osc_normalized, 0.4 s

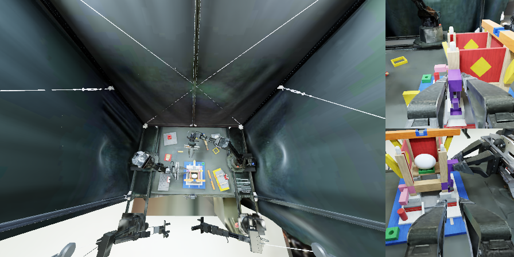R 28 22 155, -96 12 -23, 12 99 1, 14. L -98 54 137, -1 -100 -1, -100 1 -1, 16. Camera -180 15 1234, 43 -1 -90, 1 -100 1

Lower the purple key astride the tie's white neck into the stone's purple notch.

[0.000, 0.000, 0.000, 0.000, 0.000, 0.000, 0.55, -0.004, -0.001, -0.040, 0.000, 0.000, 0.000, 0.99]
